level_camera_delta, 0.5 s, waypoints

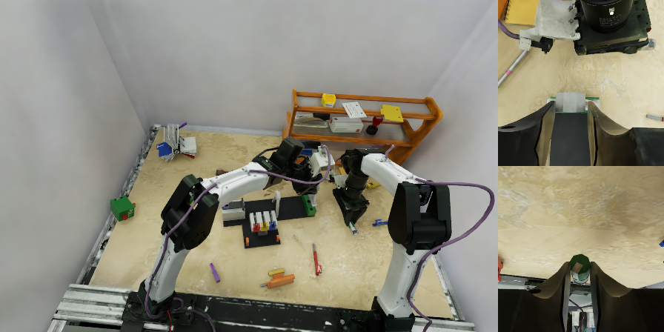R 360 766 367, 1 98 -21, 97 4 22, 21. L 229 675 446, 86 50 11, 12 0 -99, 34. Camera 819, 1 79 62, 100 -2 0

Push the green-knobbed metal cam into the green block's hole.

R487502529514553513484 L500500500500500500482
